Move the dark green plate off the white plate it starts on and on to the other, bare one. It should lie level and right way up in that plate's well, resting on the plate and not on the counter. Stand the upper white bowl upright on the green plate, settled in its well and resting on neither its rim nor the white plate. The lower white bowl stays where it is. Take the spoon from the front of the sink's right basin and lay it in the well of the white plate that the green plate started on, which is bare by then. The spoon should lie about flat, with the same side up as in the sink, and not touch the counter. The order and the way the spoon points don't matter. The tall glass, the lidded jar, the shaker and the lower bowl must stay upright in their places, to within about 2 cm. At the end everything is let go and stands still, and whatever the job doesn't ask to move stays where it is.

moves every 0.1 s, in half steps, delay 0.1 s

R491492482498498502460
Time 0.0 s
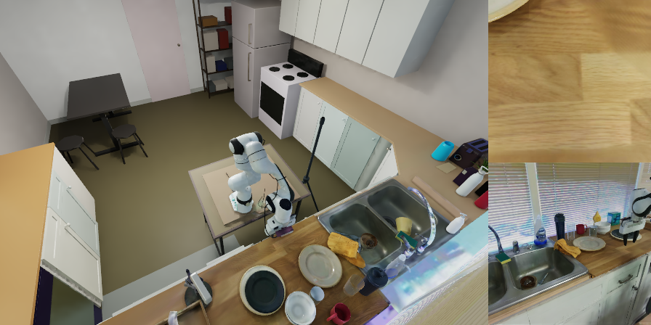C543 R553839435498600501410499457080e500723528

R483484462498494502460
R466466425496490506460
R451452391492484508461
R436442360492482512474
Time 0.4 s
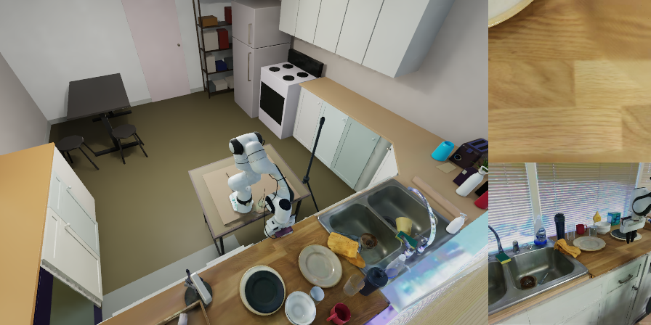C543 R551837431498600499411498455024e501723526

R429440344494480514493
R425448332494478514500
R427458326494476516500
R425472324494474516500
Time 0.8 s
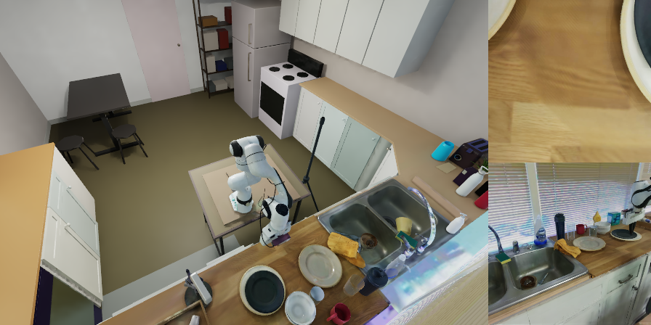C543 R541828410494600493416491446004e502723519

R427482324493474518500
R427490324493474518500
R429494324492476516500
R435496334492478514500
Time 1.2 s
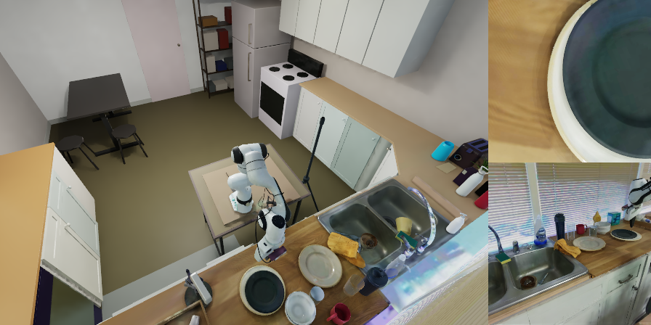C543 R530825387488599488424483437004e506726504

R439496344490478514500
R448496367492482512500
R457494387492484512500
R467492413494488510500
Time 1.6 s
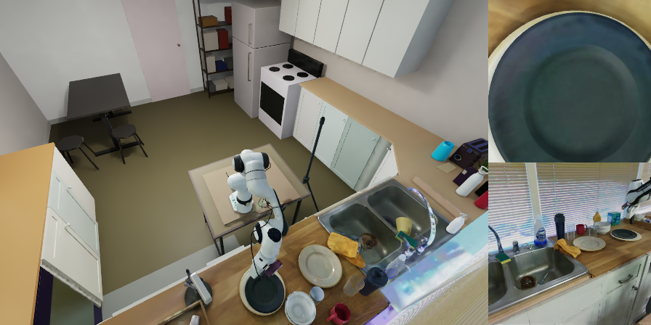C543 R521826367485597483431477431004e508731491

R476488433494490508500
R485488454496492506500
R489488468496494504500
R489488478496496504500
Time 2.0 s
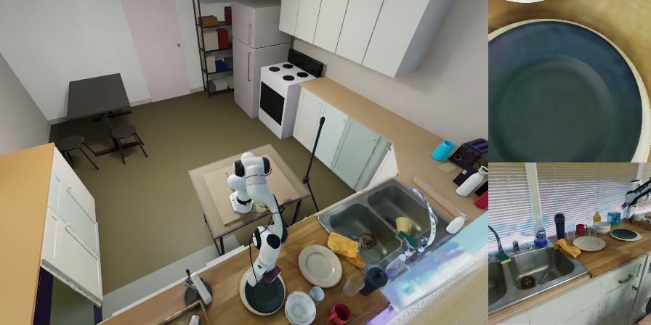C543 R519826359483597481435475429004e509734485

R489488482
R489488482
R489488482
R492492484
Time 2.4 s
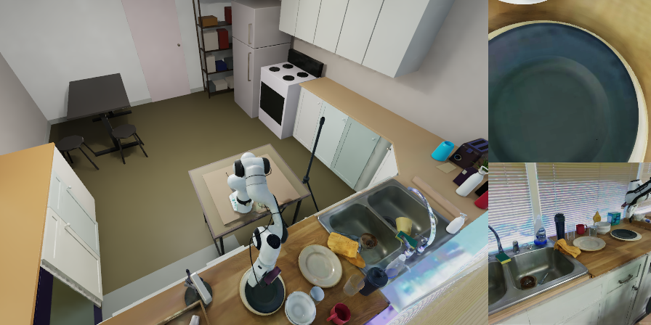C543 R518826358483596480435474428004e509734485

R494496488
R496500494
hold
hold
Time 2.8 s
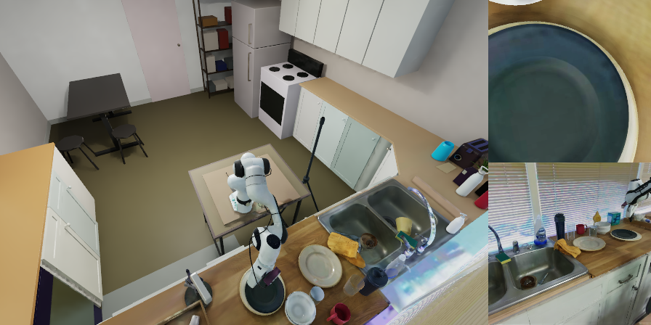C543 R517825357482596479436472428004e509734484

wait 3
R492506486
R481514471
R462526443
R450540421
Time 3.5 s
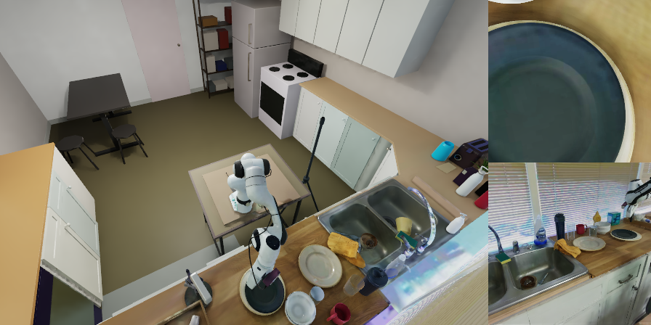C543 R516825355481596479437472428004e509736482

R443552406
R445562400
R461570413502502494500
R476572429502502494500
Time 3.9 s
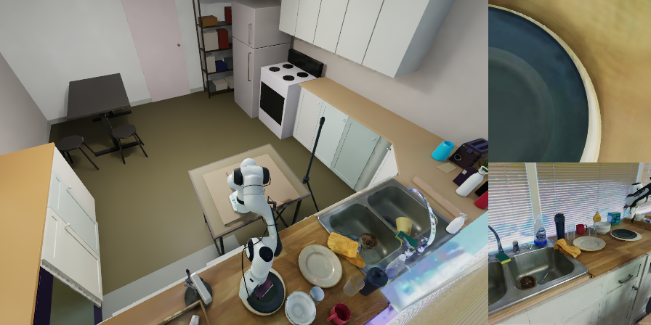C543 R505832343479595479437470428004e508742473

R495570454502502494500
R507566474500500492500
R514552488500500492500
R514538498500502492500
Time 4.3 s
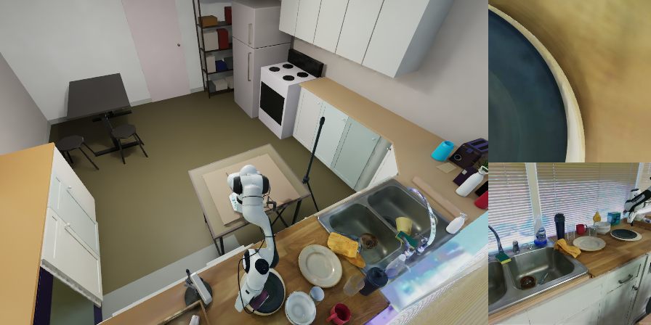C543 R502844336479595479437470428004e508750464

R512518502502502492500
R512506502500502492500
R512500502500502492500
R512498502500502492500
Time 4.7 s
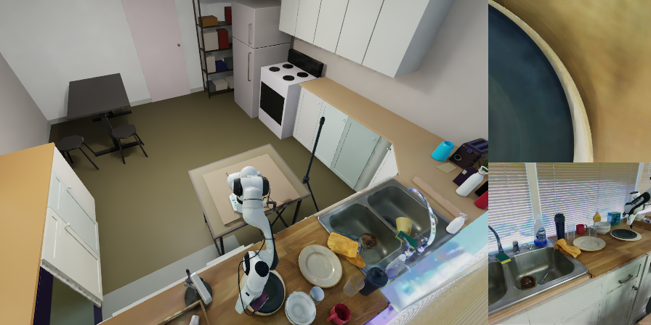C543 R502847336479596479438471427004e508752463

R510500504502502492500
R510500504502502492500
R508498504500502494500
R504498504
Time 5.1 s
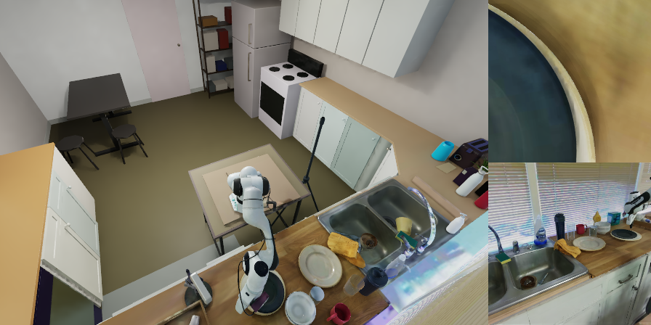C543 R503848336481596479437472428004e508752463

R502498504
R502498504
R500498504
hold
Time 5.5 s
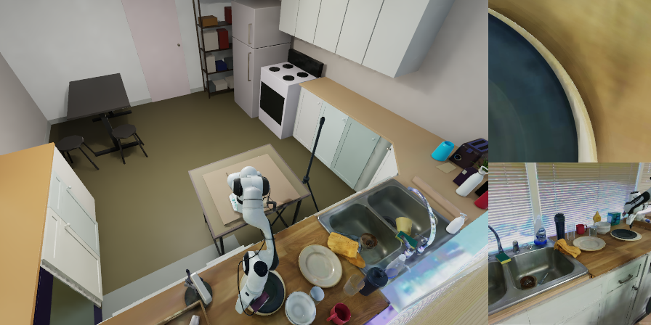C543 R503847336482596479436473428004e508752463

R500498504
R500498504
R500498504
R500498504
R500500504
R500500504
R500502504
R500502504
R500502504
hold
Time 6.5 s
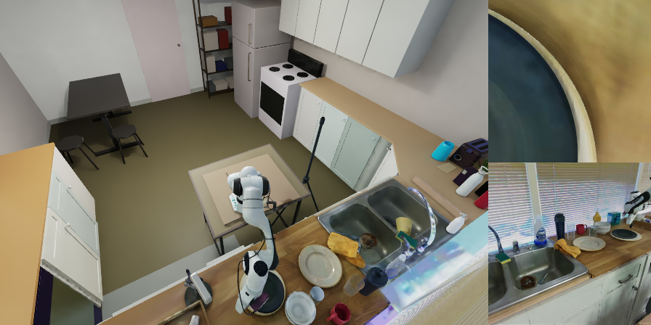C543 R503847336482596479436473428004e508752463

hold
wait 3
R502506498
R502512496
R502514494
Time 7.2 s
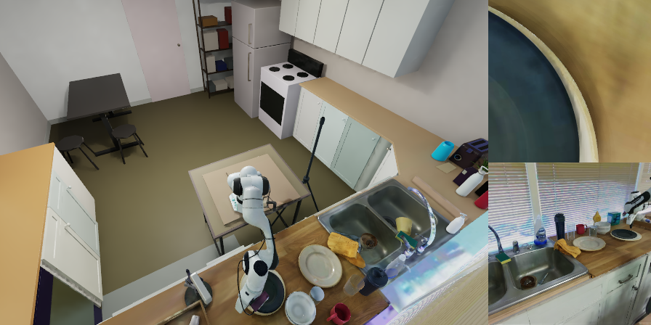C543 R503847336482596479436473428004e508752463

R502516494
R502518492
R502520490
R502522490
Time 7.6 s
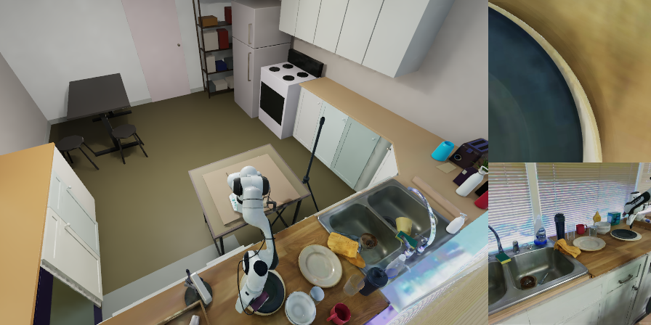C543 R503848337482596479436473428004e508752463

R502524490
R502524488
R502524488
R500524488
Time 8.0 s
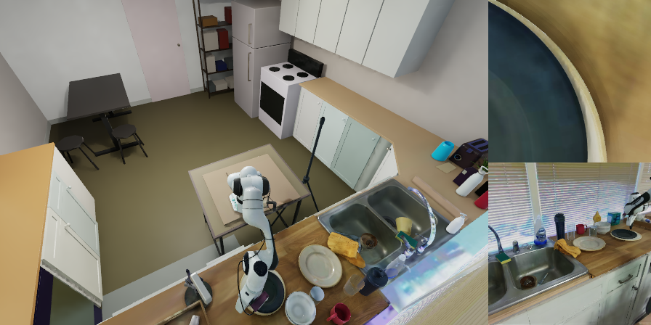C543 R503850337482596479436473428004e508752463

R500524488
R500524488
R500524488
R500524488
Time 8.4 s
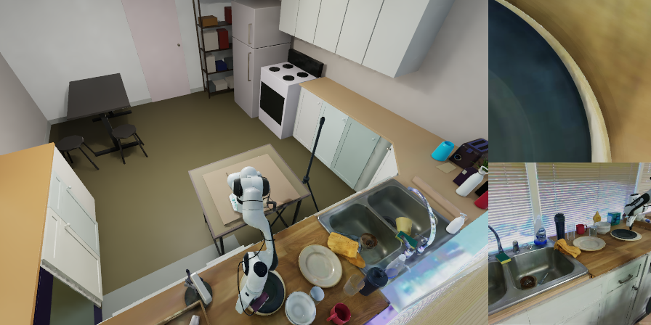C543 R504852337482596479436473428004e508753463

R500524488
R500526488
R500526488
R500500500
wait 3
R514502496500490500500
R528504489500478500500
